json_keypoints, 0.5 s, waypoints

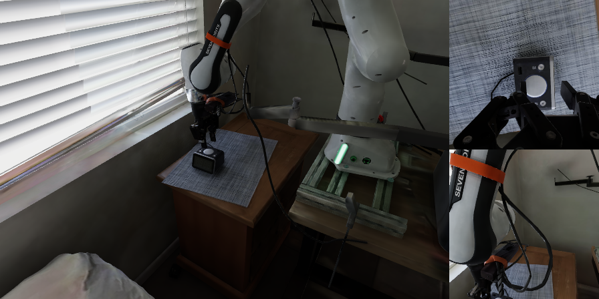R 454 131 119, -17 3 -99, 7 100 2, 50. Camera -48 865 685, 42 -71 -56, -86 -51 0
{"arm": {"points": [474.6, 127.2, 237.1, 451.9, 95.8, 118.2, 457.0, 165.7, 119.5]}}

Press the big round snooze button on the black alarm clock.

{"arm": {"points": [450.0, 123.9, 292.5, 425.1, 71.6, 174.6, 432.5, 177.9, 174.1]}}
